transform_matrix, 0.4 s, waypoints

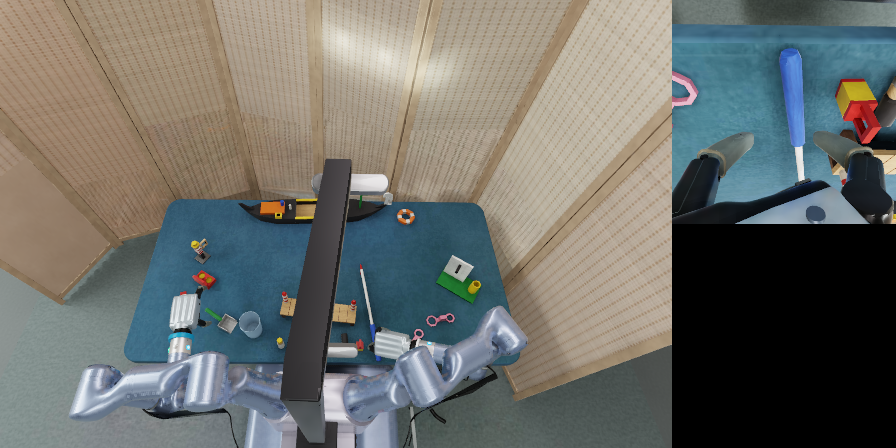R 194 -202 65, 43 9 -90, -6 100 7, 47, tips 3 65 133, 5 134 140, -7 87 84, -25 86 81, -44 91 80. L 274 377 172, 46 -27 -85, 89 20 42, 98, tips -1 38 136, -2 153 144, 11 83 87, 29 83 82, 48 89 80. Camera -164 -31 1333, 55 0 -83, 2 -100 2
right matrix: -0.901 -0.056 0.431 0.194 -0.021 0.996 0.086 -0.202 -0.434 0.069 -0.898 0.065; gripper: 0.047; thumb: 0.003 0.065 0.133; index: 0.005 0.134 0.140; middle: -0.007 0.087 0.084; ring: -0.025 0.086 0.081; little: -0.044 0.091 0.080
left matrix: -0.060 0.886 0.460 0.274 0.943 0.202 -0.266 0.377 -0.329 0.418 -0.847 0.172; gripper: 0.098; thumb: -0.001 0.038 0.136; index: -0.002 0.153 0.144; middle: 0.011 0.083 0.087; ring: 0.029 0.083 0.082; little: 0.048 0.089 0.080

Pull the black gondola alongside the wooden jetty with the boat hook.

right matrix: -0.876 -0.162 0.454 0.184 -0.143 0.987 0.076 -0.191 -0.461 0.002 -0.888 0.058; gripper: 0.045; thumb: 0.004 0.064 0.133
